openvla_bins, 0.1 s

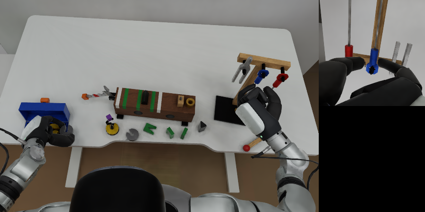R 294 -52 749, 31 -84 44, -95 -24 20, 23, tips -11 92 190, -11 131 193, -17 98 120, -37 101 116, -58 102 120. L -319 82 866, 38 7 92, -67 -66 33, 44, tips -6 73 201, -4 133 205, 5 92 125, 26 97 121, 46 100 126. Camera 868, 5 -45 -89

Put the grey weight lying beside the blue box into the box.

128 128 128 128 128 128 69 128 128 128 128 128 128 128 128 128 128 128 128 128 128 128 121 127 127 128 126 127 84 128 128 128 128 128 128 128 128 128 128 128 128 128 128 128
